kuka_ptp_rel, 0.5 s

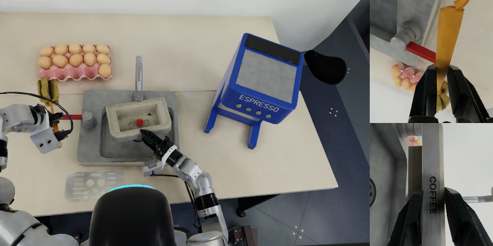R joints -24 -20 6 1 -62 -35 7, 333 -19 111, 66 75 -1, 3 -1 100, 21. L joints -85 66 -56 41 29 -68 -52, 359 222 138, 34 -17 -92, -32 90 -29, 12. Camera 5 -4 858, 43 -17 -89, -7 -99 15

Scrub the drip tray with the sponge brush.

R: PTP_REL {A1 0.04, A2 0.34, A3 -0.11, A4 -0.11, A5 -0.26, A6 -0.01, A7 0.21}
R: GRIP(0.0)
L: PTP_REL {A1 17.65, A2 -1.29, A3 -3.33, A4 -6.79, A5 43.29, A6 21.15, A7 35.72}
L: GRIP(0.0)
